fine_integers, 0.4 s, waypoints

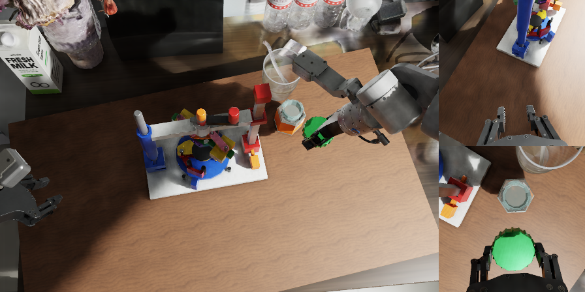R 440 -246 174, 23 13 -96, 50 -87 0, 63. L 420 265 235, 32 -59 -74, -88 -47 0, 33. Camera 169 19 1042, 31 -7 -95, -23 -97 0
43959,-24573,17371,-29435,-7886,-3935,6250,41976,26547,23481,22512,-13610,8715,3284

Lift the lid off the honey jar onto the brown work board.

47660,-30779,12097,-29421,-7847,-3893,4922,41961,26554,23502,22522,-13608,8698,3292
